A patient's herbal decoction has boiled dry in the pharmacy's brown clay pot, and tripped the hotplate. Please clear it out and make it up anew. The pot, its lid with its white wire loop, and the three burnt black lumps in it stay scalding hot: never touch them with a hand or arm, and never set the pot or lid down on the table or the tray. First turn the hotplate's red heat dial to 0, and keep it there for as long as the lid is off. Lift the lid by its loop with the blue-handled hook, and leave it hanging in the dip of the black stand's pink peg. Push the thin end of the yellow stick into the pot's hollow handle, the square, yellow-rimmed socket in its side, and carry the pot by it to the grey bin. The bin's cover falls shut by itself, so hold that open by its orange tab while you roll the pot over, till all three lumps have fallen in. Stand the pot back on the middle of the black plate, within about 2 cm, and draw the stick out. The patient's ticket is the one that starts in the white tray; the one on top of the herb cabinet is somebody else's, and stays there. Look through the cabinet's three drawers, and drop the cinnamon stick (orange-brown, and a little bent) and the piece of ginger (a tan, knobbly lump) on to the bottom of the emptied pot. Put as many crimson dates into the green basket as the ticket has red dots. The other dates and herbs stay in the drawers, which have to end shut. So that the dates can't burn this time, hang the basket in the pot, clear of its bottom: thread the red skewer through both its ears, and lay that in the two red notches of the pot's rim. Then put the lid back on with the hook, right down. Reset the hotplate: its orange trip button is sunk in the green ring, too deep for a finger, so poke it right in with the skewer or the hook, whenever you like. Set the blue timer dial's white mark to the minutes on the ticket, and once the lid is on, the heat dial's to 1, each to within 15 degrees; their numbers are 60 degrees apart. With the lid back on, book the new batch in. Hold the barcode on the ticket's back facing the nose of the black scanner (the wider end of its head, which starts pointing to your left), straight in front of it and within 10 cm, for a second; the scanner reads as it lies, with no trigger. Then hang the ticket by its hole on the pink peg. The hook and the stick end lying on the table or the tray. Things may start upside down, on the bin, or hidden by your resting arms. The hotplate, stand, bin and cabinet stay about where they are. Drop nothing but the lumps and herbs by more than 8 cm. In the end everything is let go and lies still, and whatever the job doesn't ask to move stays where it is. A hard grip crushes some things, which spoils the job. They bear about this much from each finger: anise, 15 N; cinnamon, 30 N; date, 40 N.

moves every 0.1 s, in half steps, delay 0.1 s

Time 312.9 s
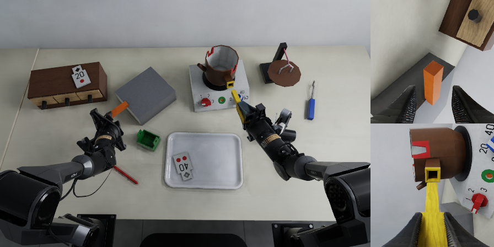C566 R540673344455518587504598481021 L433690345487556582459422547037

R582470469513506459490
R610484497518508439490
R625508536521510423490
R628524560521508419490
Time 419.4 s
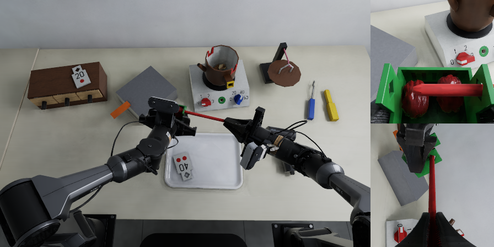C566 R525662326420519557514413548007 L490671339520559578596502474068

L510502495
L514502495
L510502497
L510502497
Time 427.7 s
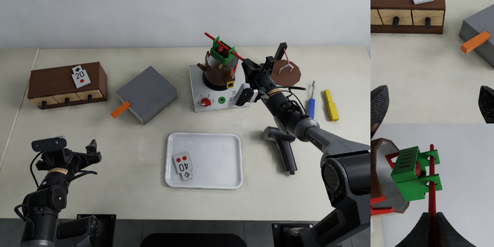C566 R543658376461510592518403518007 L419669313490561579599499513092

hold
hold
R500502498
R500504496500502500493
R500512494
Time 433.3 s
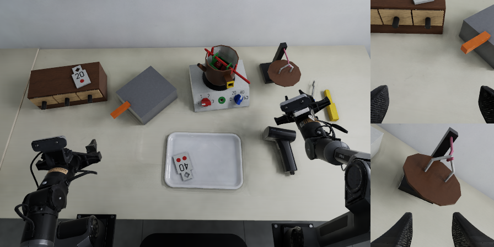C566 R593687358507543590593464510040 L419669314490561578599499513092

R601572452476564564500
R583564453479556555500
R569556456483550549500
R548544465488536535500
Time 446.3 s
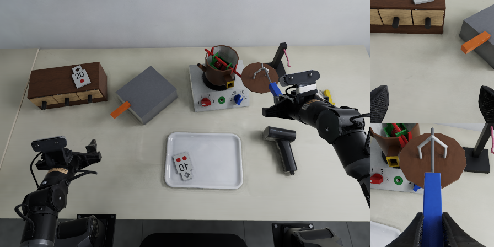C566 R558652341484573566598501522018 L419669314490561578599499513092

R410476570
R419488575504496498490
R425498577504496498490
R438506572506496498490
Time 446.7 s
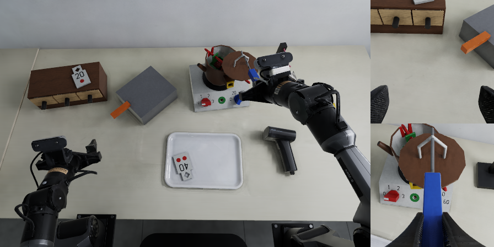C566 R545650352483574565597502524018 L419669314490561578599499513092

R446508568506498498490
R457508557506498498490
R465504552508498499490
R474500540508498499490
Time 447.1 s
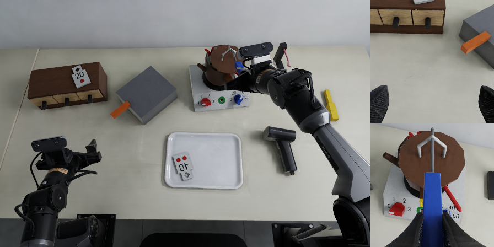C566 R539653360483575564597501525018 L419669314490561578599499513092

R480496531508498499490
R484490525510498499490
R487488521510498499490
R487488517510498499490
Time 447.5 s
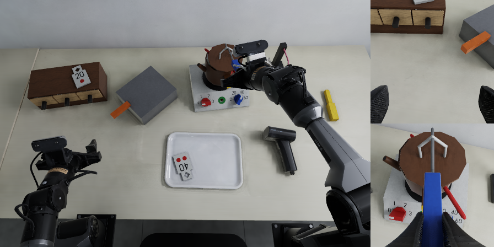C566 R537654362483575564597501525018 L419669314490561578599499513092

R489488517510498499490
R489488517508498499490
R489488517508498499490
R491490513508498499490
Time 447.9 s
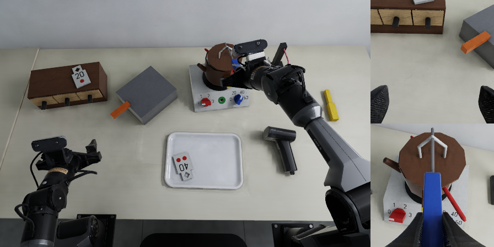C566 R537654363483574565597500525018 L419669314490561578599499513092

R495492508
R498496504
hold
hold
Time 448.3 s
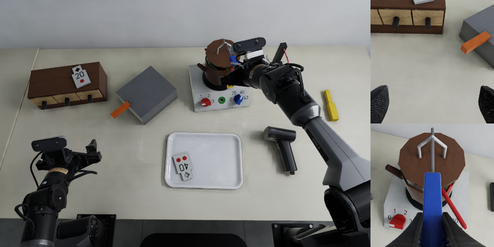C566 R536653364483572567597499526018 L419669314490561578599499513092

hold
R498504496
R496506494
R496506492
R495510490
R497508490
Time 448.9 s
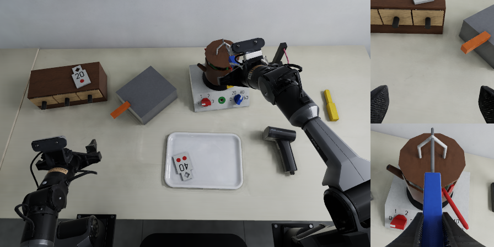C566 R535654363483572567597499526018 L419669314490561578599499513092

R499504492
R502500494
R502498496
R502498496
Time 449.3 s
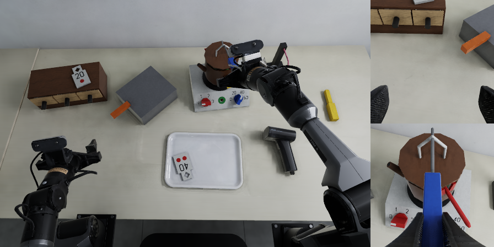C566 R535654363483573567597499526018 L419669314490561578599499513092

R502498496
R502496498
R502496498
hold
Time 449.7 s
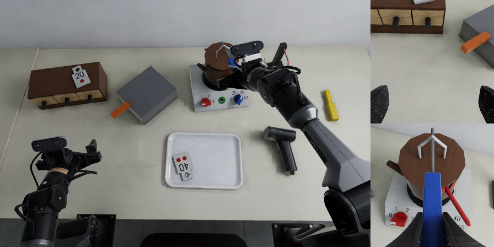C566 R535654363483573567597499526018 L419669314490561578599499513092

hold
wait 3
R500502500
R500506502
R500510502
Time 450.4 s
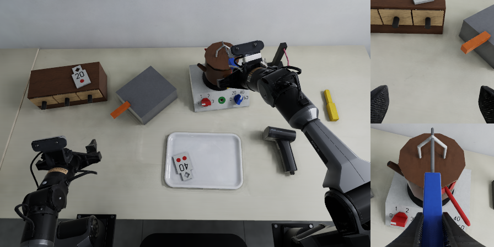C566 R535654362483572567597499526018 L419669314490561578599499513092

R500514500
R500520500
R500522500
R500528502
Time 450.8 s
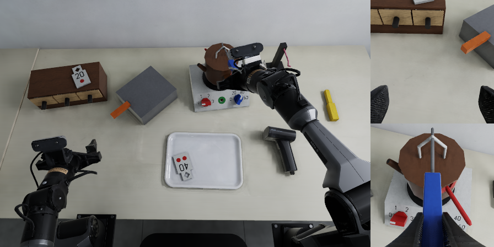C566 R535656362483572567597499526018 L419669314490561578599499513092

R500532502
R500534500
R500538500
R502534498
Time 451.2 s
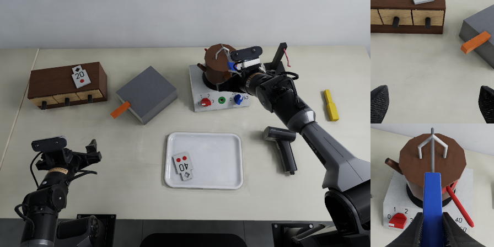C566 R535659363482570569597500526018 L419669314490561578599499513092

R502534498494502498490
R502530496492502499490
R502528496492502499490
R502528496492500497490
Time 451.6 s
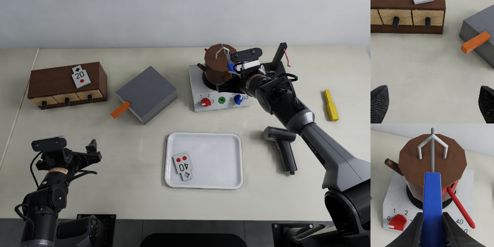C566 R535659363482570569597500526018 L419669314490561578599499513092

R502528496492500497490
R502528496492500497490
R504528496492502497490
R502526496492502499490
R502520496494500498490
R502514496
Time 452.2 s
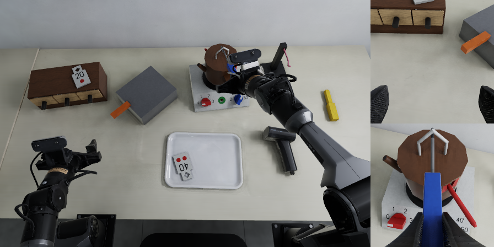C566 R535662363482571568597500525018 L419669314490561578599499513092

R502506496
R502504498
hold
hold
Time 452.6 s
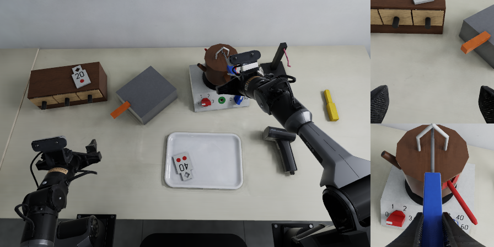C566 R535662363483572567597500526018 L419669314490561578599499513092

hold
R501500492
R503500484
R510498465
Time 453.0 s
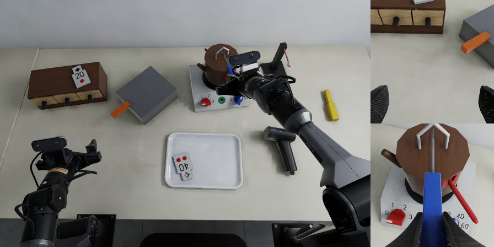C566 R536665361483573566597499526018 L419669314490561578599499513092

R513490451
R514480439
R514476435506500502490
R512466433506500502490
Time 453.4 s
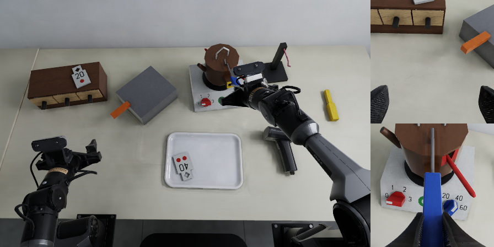C566 R538665351483575565597499525018 L419669314490561578599499513092

R512460433506498502490
R458480444508482503490
R409504456510468505490
R365526462512456505490
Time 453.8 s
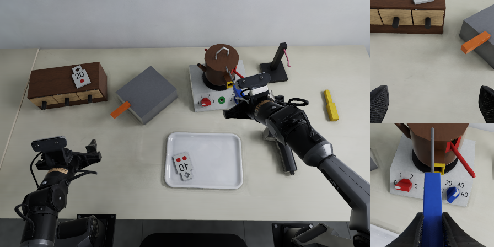C566 R534663342478573565595499532018 L419669314490561578599499513092

R350532465514452507490
R344542468515452509490
R346548470515454509490
R346556476515458511490
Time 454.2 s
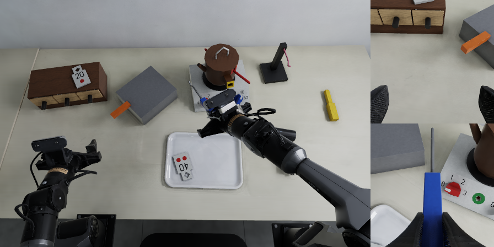C566 R507672335457568560581499559018 L419669314490561578599499513092

R349560481513460511490
R353566481511464511490
R355564481513464511490
R358568473513466511490
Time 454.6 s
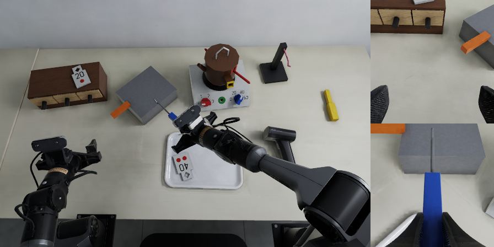C566 R487685332446565553569499572018 L419669314490561578599499513092

R361570463511468513490
R375576454509470513490
R385580449507472516490
R422574465507480512490
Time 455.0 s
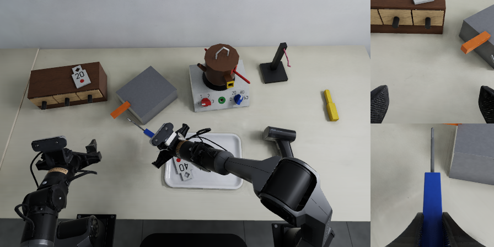C566 R468701324435562544556500583018 L419669314490561578599499513092

R453564481507488510490
R476538496504494508490
R484518505505498510490
R486502507505500510490
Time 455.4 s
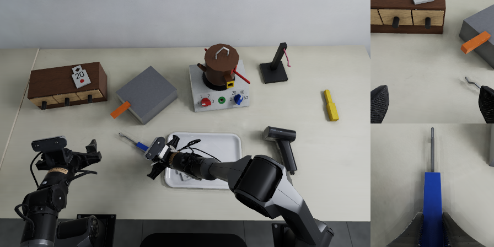C566 R463712321431560541551500586018 L419669314490561578599499513092

R490502505502500506490
R492500504
R494500502
R496500502500500502524
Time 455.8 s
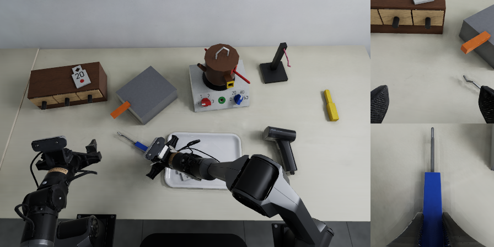C566 R462712321430558541551500586020 L419669314490561578599499513092

R496500502500500502524
R496500502500500502519
hold
hold
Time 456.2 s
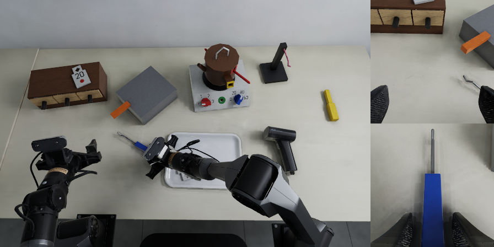C566 R461712321430558542551500586040 L419669314490561578599499513092

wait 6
R506494498
R510486495
R525468488
R539448482
R566436504500518498511
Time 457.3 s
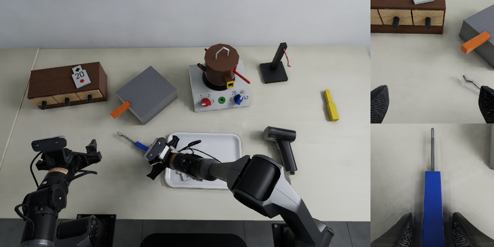C566 R464710320430558541551501586040 L419669314490561578599499513092

R588434527498534498511
R614448561496554496506
R629462582494566494500
R636470594494572494500
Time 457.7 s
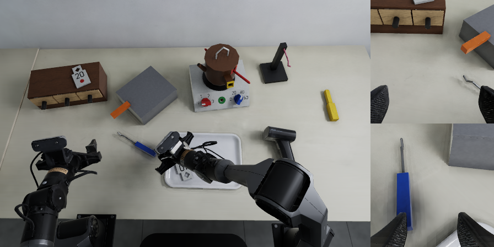C566 R479701327443559556571501571051 L419669314490561578599499513092

R638474594494574494500
R636474590494572494500
R634472588492572497500
R615468579496562498500
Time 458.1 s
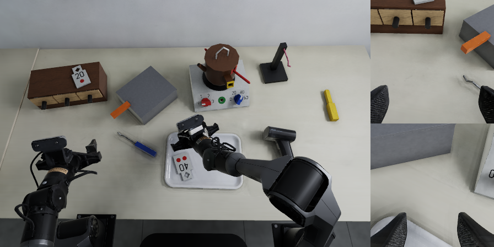C566 R504698344476565572595500531051 L419669314490561578599499513092

R597466570498554498500
R567472548500536498500
R546478531500524498500
R523484515500512498500
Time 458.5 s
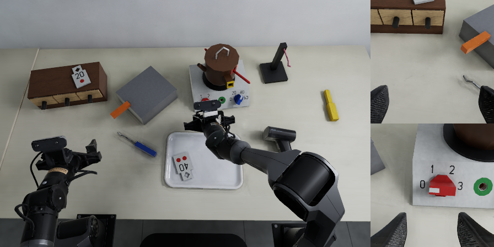C566 R515695352493565575599499510051 L419669314490561578599499513092

R508486507
R502488504
R500490502
R500490502
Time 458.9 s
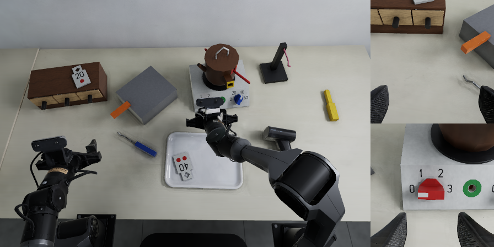C566 R516695353494566575600499508051 L419669314490561578599499513092

R500490502
R500492502
R500492502
R500492502
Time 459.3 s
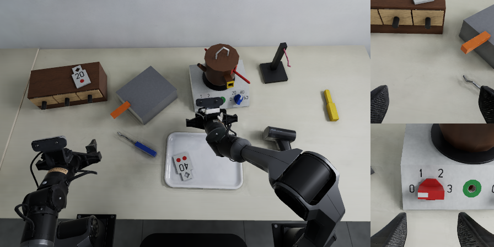C566 R516695353494566575600499509051 L419669314490561578599499513092

R500494500
R500496500
hold
hold
